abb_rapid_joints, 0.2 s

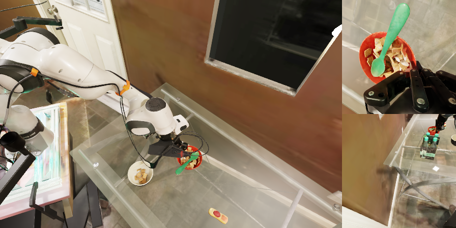R joints -30 36 3 -106 -7 158 -76, 630 -325 76, 23 -16 -96, -79 54 -27, 4. Camera 448 -731 949, 21 58 -79, 94 -33 1
MoveAbsJ [-30.2,36.1,3.2,-105.9,-7.2,158.0,-76.3], vmax, fine, tool0;
g_MoveTo 4.2;

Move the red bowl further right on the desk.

MoveAbsJ [-27.0,35.5,-3.1,-106.6,-6.7,159.2,-65.3], vmax, fine, tool0;
g_MoveTo 0.0;
